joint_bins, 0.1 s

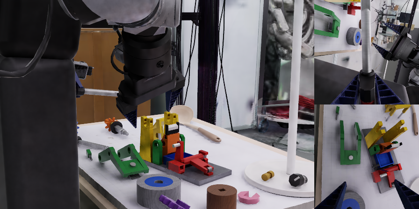R joints 9 -53 43 -141 -22 50 -126, 178 -72 162, 28 58 -77, 94 -3 33, 81. L joints 41 48 -13 -113 125 52 120, 86 127 192, 31 -88 -36, 20 -31 93, 24. Camera -261 -909 385, 47 86 -21, 88 -48 0

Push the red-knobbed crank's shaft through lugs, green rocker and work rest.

125 132 129 129 128 134 130 201 128 125 129 133 130 132 135 0
